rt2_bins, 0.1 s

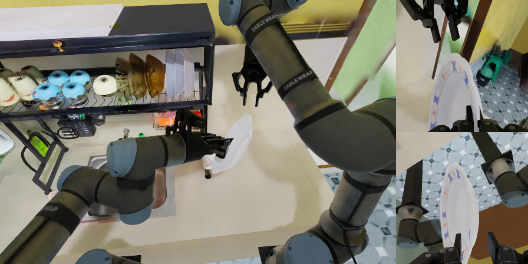R 379 -188 834, -67 16 -73, -40 -90 17, 35. L 257 -104 799, 40 -83 -39, -79 -53 30, 6. Camera -124 -4 1261, 67 -2 -74, -6 -100 -3

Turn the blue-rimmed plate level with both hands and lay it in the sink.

0 127 128 125 126 125 129 169 128 128 128 128 128 128 254
